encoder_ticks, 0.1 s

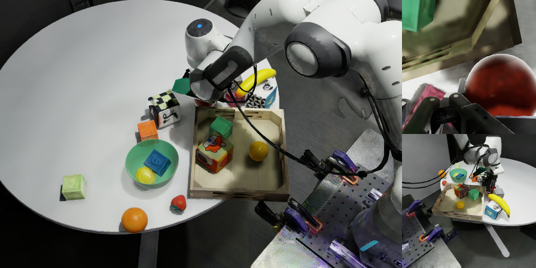R joints -3 47 -3 -100 -10 151 76, 656 -76 32, 3 -12 -99, 95 32 -1, 76. Camera 85 590 1110, 37 -42 -83, -75 -66 0
2017,2588,2017,906,1931,3764,2918,76

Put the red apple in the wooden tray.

2016,2486,2020,847,1927,3729,2894,36
